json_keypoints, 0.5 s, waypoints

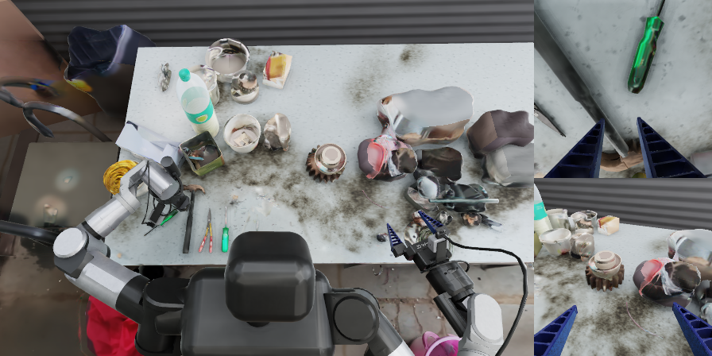R 242 -427 258, 90 34 -27, 36 -93 2, 103. L 341 308 53, -6 4 -100, 52 85 0, 37. Camera 52 -25 1171, 33 1 -94, 0 -100 -1
{"right": {"points": [134.3, -468.3, 290.7, 220.0, -369.6, 257.3, 264.6, -484.6, 259.4]}, "left": {"points": [349.2, 303.2, 172.8, 356.3, 332.2, 53.2, 326.7, 284.0, 53.2]}}

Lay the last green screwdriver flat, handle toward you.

{"left": {"points": [309.7, 361.4, 156.6, 329.9, 380.8, 36.5, 287.9, 342.2, 36.8]}}
